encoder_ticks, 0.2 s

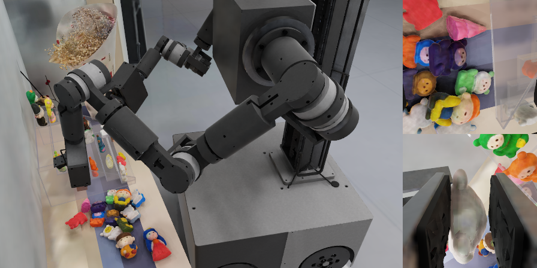R joints 123 -92 25 103 2 -59 -70, 495 17 203, 61 65 -44, -16 -44 -88, 17. L joints -134 -100 123 -83 -26 109 -52, 567 182 157, 12 -25 -96, 12 -96 27, 59. Torso joints 240. Base. Head 0 55. Camera 389 913 829, -15 -77 -62, -98 18 0
3453,1002,2337,3216,2070,1372,1257,17,520,910,3442,1109,1756,3286,1457,59,240,0,0,2048,2048,2673

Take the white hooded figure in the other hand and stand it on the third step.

3453,1002,2337,3216,2070,1372,1257,13,515,904,3442,1162,1772,3268,1435,60,240,0,0,2048,2048,2673
